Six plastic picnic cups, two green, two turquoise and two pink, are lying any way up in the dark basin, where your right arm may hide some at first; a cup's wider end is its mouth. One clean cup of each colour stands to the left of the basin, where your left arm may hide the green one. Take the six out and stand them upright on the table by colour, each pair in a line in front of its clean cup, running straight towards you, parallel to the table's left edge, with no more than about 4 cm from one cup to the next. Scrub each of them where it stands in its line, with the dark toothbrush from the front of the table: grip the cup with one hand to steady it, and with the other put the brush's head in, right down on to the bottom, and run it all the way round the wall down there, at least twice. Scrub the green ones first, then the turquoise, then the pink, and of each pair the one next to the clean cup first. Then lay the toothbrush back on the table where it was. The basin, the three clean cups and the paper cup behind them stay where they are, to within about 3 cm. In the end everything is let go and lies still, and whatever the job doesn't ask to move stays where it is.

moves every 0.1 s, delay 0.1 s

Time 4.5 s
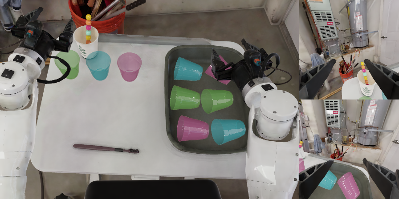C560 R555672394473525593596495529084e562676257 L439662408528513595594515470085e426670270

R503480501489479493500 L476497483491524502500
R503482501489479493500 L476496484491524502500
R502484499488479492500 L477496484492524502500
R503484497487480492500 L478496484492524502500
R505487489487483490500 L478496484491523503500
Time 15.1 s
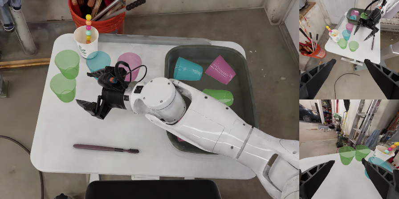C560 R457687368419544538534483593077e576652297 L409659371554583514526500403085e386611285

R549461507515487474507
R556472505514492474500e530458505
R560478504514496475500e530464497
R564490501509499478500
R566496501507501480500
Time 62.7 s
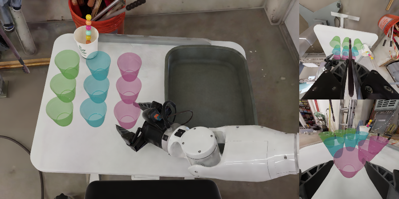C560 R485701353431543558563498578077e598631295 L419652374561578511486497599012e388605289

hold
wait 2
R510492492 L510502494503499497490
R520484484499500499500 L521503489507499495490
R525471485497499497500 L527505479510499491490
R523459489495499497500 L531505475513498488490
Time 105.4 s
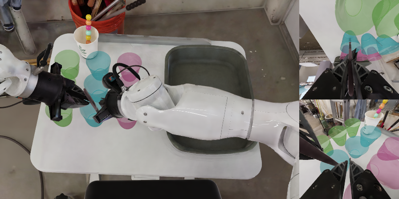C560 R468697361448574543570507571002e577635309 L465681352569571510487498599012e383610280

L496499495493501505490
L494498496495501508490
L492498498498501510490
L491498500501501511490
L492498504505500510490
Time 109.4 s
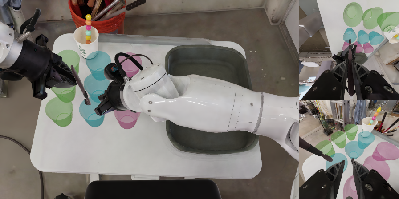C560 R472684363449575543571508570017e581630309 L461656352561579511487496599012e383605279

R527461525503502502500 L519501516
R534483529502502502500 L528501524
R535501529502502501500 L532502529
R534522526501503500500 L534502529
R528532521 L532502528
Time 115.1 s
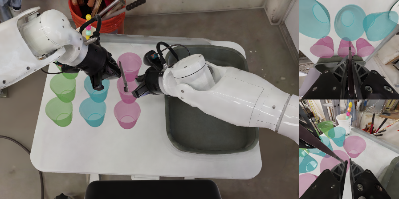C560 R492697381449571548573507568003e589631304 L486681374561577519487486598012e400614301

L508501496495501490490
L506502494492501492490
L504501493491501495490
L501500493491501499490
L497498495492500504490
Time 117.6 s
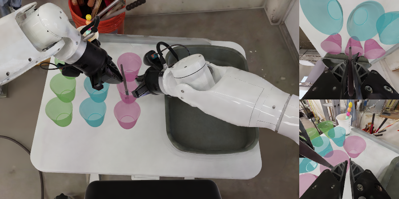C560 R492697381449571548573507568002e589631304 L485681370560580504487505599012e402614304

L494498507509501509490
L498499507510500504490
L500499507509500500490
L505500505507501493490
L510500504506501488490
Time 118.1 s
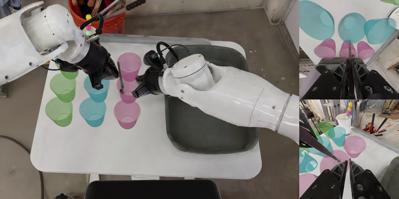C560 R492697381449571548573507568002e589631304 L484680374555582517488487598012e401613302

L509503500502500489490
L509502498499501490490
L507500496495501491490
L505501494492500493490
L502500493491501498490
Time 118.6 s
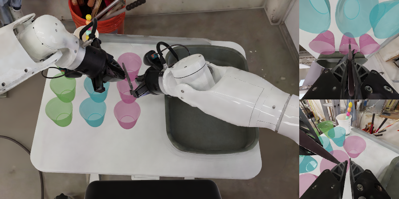C560 R492697381449571548573507568002e589631304 L488681372568572513487494599012e400616301

L499499493490501502490
L496497497495500506490
L493497500499500508490
L495488501502501506490
L499479502504501502490
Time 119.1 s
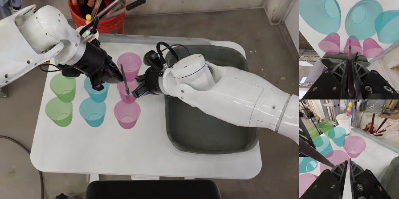C560 R492697381449571548573507568002e589631304 L485680371561579507487501599012e401614303

L499468503505500500490
L498462503504500500490
R500500500500500500516 L499459502503500500490
R500500500500500500516 L500460501
R500500500500500500511 L500466500
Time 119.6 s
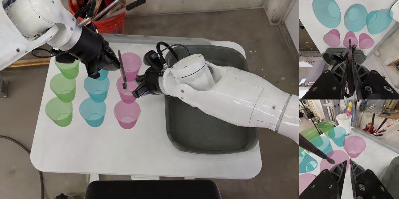C560 R492697381449571548573507568016e589631304 L484664371560579511487497599012e399608301

L499472500
L500485500
L501493501
hold
hold
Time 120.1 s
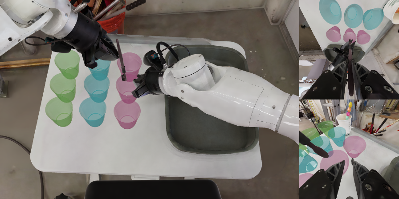C560 R492697381449571548573507568017e590630303 L484657371561579511487496599012e398605301

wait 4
R501484497
R501469495501501501500
R500451492503501502500
R500446485
R499458477503499502500 L499501486
R499473472503500502500e515502486 L499501472
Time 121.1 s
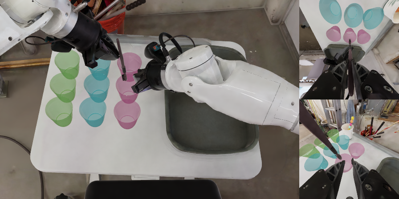C560 R492681374448570549574508567017e594627301 L484657370561579511487496599012e397605300

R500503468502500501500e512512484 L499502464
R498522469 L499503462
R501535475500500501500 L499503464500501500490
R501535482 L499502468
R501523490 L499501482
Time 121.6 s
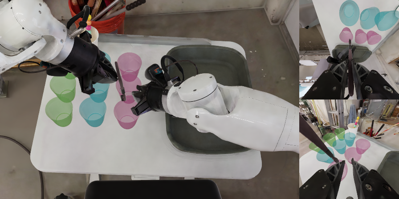C560 R492687361446567552573507568017e599631295 L484657352561578511488496599012e390606291

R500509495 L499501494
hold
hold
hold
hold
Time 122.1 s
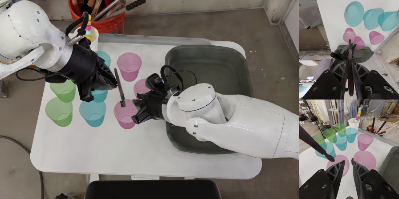C560 R492689360446567551573507568017e599632294 L484657351561578511488496599012e388606289

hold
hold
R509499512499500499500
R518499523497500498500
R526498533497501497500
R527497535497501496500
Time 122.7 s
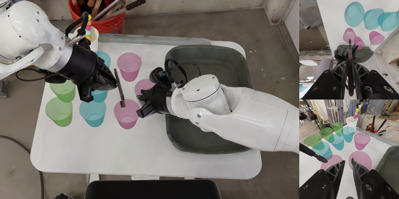C560 R497690366448571548573508568017e599630295 L484657351561578511488496599012e388606288

R525497532497500496500
R521496529498500497500
R512497517
R504498507
hold
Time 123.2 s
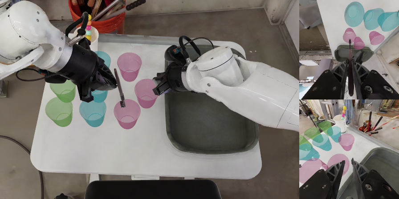C560 R506689377451574545574507567017e599627297 L484657351561578511488496599012e388606288

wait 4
R499505500
R499510500
R500516500
R500520500
R500518499
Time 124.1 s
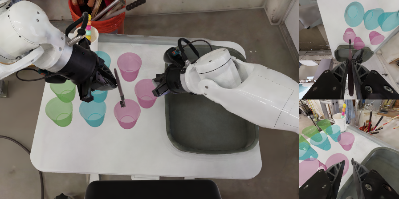C560 R506694378451574546573507568017e598628297 L484657351561578511488496599012e388606288

R500515498
R500508499500500500483
R500504499500500500483
R499501499500500500494
hold
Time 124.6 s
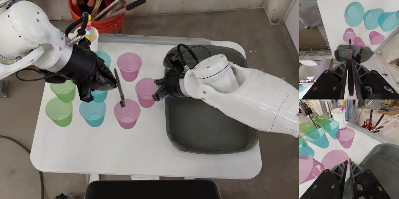C560 R506697377451574546573507568002e597629298 L484657351561578511488496599012e388606288

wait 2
R494499500
R488496502
R479495504
R475495506
R475497506
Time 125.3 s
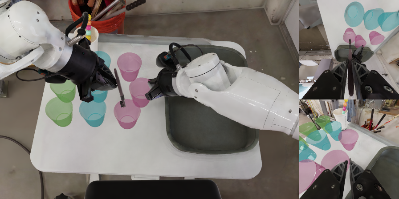C560 R498697378451575545573507568002e593630300 L484657351561578511488496599012e388606288

R478499506
R486501505
R492503503
R499502502500501500516
R500501501500500500516
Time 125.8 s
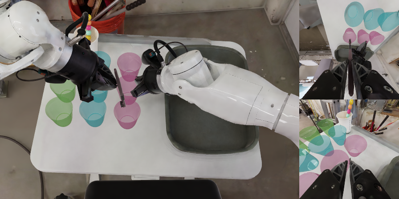C560 R492697380451574546573507568006e588632304 L484657351561578511488496599012e388606288

R500501500499500500511
hold
hold
R501499501
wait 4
R501483499501500501500 L499500500
R501468496 L498500501
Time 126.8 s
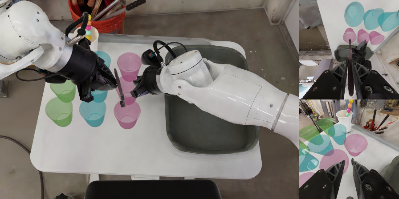C560 R492696379451575545574508567016e589631304 L484657351561578511488496599012e388606288

R500453490502501502500
R499447484503502502500
R498460475504501503500
R497476469504501503500
R499506466503502503500
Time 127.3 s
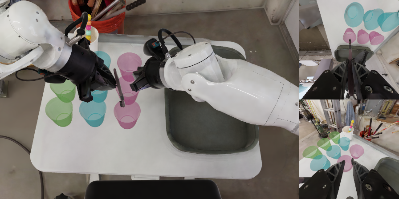C560 R492676370451571550576507565016e595628300 L483657351561578511488496599012e388606288

R498525467503501503500
R500538472500501501500
R500538480499501501500
R500523489
R500511493e500508495
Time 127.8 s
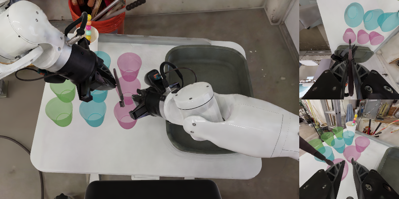C560 R492689360449567554577507563016e598633294 L483657351561578511488496599012e388606288

R500502499e500505497
hold
hold
hold
R499505499
R499510499
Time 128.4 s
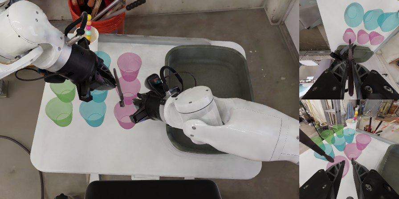C560 R492689360449567554577507563016e598635293 L483657351561578511488496599012e388606288

R499517498
R499520498
R500518498 L501507500
R500514498 L502514500
R499508499500500500483 L502524499
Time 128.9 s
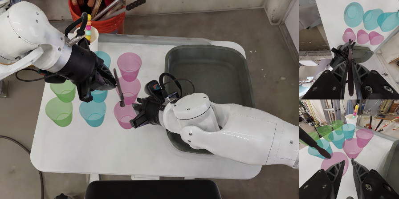C560 R492696360449567554577507563016e597637293 L483659351561578511488495599012e388606288

R499504498500499500483 L503529499
R499501499500499500494 L503534499
L503536499
L502533499
L502529499
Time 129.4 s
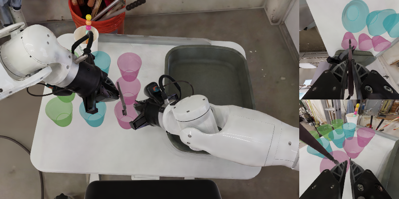C560 R492697360449567554577507564003e597637293 L485675352561578512488495599012e389611290

L502521499
L502515498
L501507499
L501503499
hold
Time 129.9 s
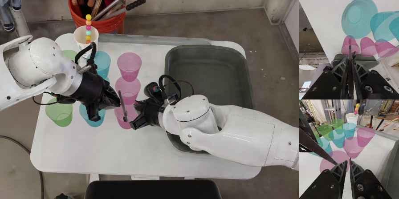C560 R492697360449567554577507564003e597637293 L485681351561578511488496599012e390614291

hold
L501502500
L501503500
L501503500
L500503500
L500503500
L500504500
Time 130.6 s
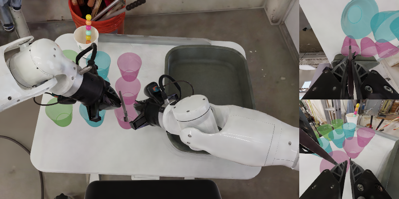C560 R492697360449567554577507564003e597637293 L485682352561578511488495599012e390614291

L500500500
hold
hold
hold
hold
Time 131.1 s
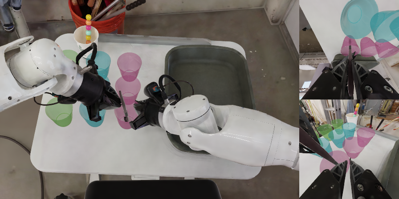C560 R492697360449567554577507564003e597637293 L485682352561578511488495599012e390614291

L498499496497500503490
L495498492494500505490
L494498496498501507490
L493498503504500508490
L498499507508500504490
L501499508510501500490
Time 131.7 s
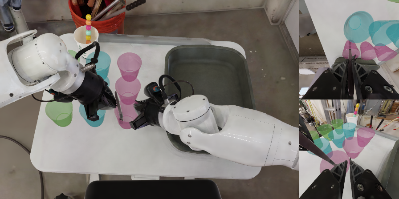C560 R492697360449567554577507564003e597637293 L482681351553584511488495599012e391612292

L504500505508501495490
L508501503505500492490
L509502501501500489490
L510501499499501488490
L507502497495500490490
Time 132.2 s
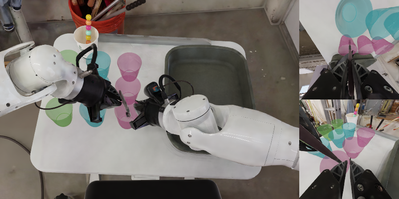C560 R492697360449567554577507564003e597637293 L486681353563576518488487598012e389614289

L507501494492501492490
L504501494491501496490
L501500494491501499490
L496498495493501504490
L493498495495500508490
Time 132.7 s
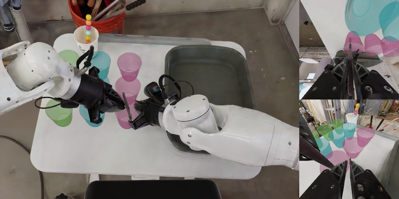C560 R492697360449567554577507564003e597637293 L487682350568573506488502599012e390615290

L492498498499500511490
L491498501501501512490
L493498504505501510490
L494498507508500508490
L498499507509500504490
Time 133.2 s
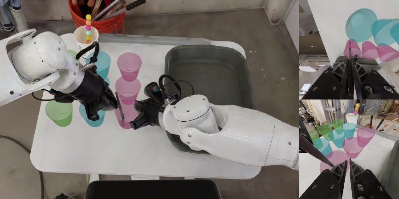C560 R492697360449567554577507564003e597637293 L483681350553585509488497599012e391612292

L500499508510500500490
L505500505508501495490
L508501504506501491490
L509501501502501489490
L509502499499500488490
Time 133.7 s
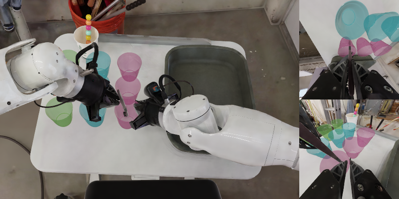C560 R492697360449567554577507564003e597637293 L485681353559578518488486598012e390613290

L507502497495500490490
L506502495492501492490
L504500494491501496490
L501500493491501499490
L497498494493501504490
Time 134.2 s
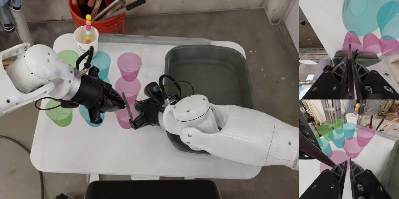C560 R492697360449567554577507564003e597637293 L488682350569572507489501599012e390615290

L493498495494500508490
L492498498498500511490
L491498501502501512490
L493498504506501510490
L494498507508500508490
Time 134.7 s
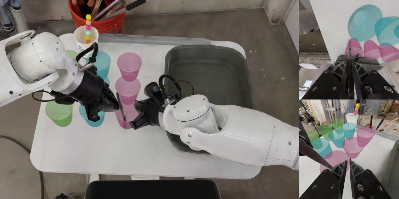C560 R492697360449567554577507564003e597637293 L483681350555583507488500599012e391613292

L498499507509500504490
L500499508510500500490
L506500506508501493490
L510501504506501489490
L509503501501500489490
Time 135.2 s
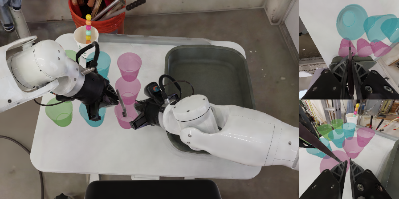C560 R492697360449567554577507564003e597637293 L485681353559579518488486598012e390613290

L508502499498500489490
L506501497495500491490
L504501494493501494490
L501500494492501498490
L499499493491501502490
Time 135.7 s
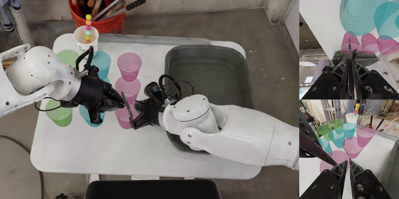C560 R492697360449567554577507564003e597637293 L487682351569572510488497599012e389615289

L496498496495500506490
L494497500499500508490
L495488501502501505490
L498479503504500502490
L499469503504500501490
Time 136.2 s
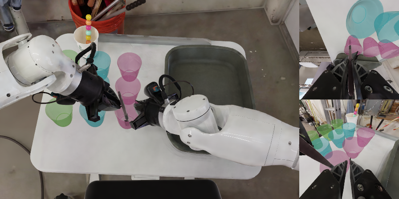C560 R492697360449567554577507564003e597637293 L485678350561579508488499599012e390612290

L499462503504500500490
R500501499500500500515 L499459503504500499490
R500501499500500500515 L499460501
R500500499500500500511 L500467501
R499497501 L500473501
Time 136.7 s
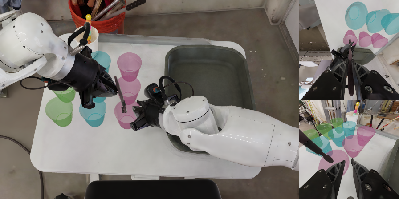C560 R492698359449567553577507564016e597637293 L484662350561578511488496599012e388607288

R499497501 L500485500
R499497501 L500493501
R499498500
hold
hold
